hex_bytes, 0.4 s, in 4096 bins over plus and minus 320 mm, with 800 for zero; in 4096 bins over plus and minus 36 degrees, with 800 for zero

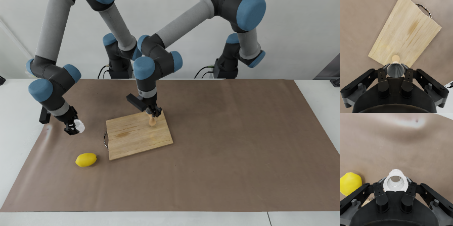R -471 729 406, 0 100 0, -25 0 97, 55. L -89 661 449, 0 100 0, -76 0 65, 35. Camera 804, 1 83 56, 100 -1 0

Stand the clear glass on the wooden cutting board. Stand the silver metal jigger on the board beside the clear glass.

800800800800800800D1A7FF7FF7F8800800800FFF
